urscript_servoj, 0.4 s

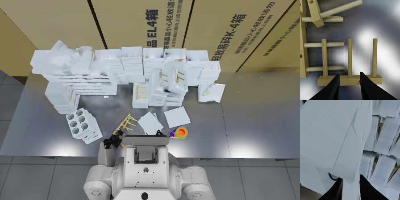R joints 26 -23 33 108 76 -32 6, 368 -81 87, 90 10 -43, 43 3 90, 23. L joints -34 3 12 -120 -45 33 66, 301 255 86, 35 -30 -89, -65 -76 0, 29. Camera 31 -24 1501, 41 1 -91, 1 -100 -1
servoj([0.4605, -0.4035, 0.5755, 1.8919, 1.3224, -0.5517, 0.0976]) # right
rq_move(191) # right
servoj([-0.5867, 0.0503, 0.2167, -2.0925, -0.7884, 0.5818, 1.1503]) # left
rq_move(172) # left

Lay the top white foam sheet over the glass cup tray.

servoj([0.4607, -0.4036, 0.5755, 1.8932, 1.3237, -0.5517, 0.0931]) # right
rq_move(181) # right
rq_move(169) # left
